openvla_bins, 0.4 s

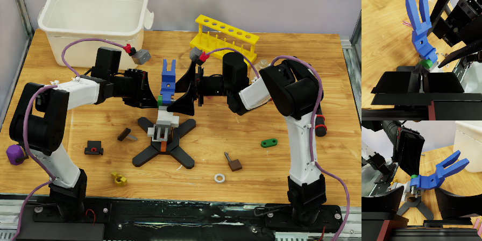R -23 -68 1443, -100 0 6, 5 -61 79, 87. L -76 -54 1440, 76 2 65, 63 19 -75, 0. Camera 1199, 0 -64 -77

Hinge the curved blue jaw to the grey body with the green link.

144 129 128 127 128 128 251 128 128 128 128 128 128 0
